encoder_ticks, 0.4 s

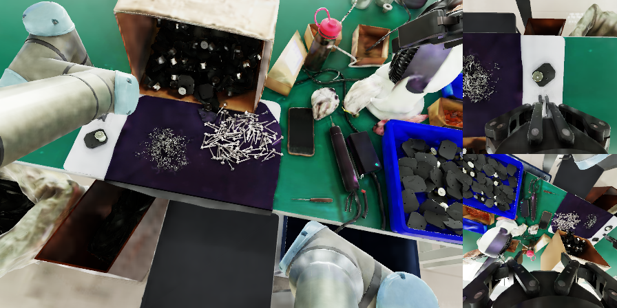R joints 45 -127 111 -96 -71 -41, 373 -362 433, 48 -1 -88, -1 100 -2, 88. L joints 70 -65 107 -132 -91 1, 580 233 38, 0 0 -100, 35 94 0, 8. Camera 81 19 747, 42 -15 -90, -18 -98 8
2565,598,3308,957,1241,1583,88,2846,1304,3263,548,1016,2059,8

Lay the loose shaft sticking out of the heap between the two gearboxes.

2565,598,3308,957,1241,1583,88,2845,1321,3271,523,1016,2058,0
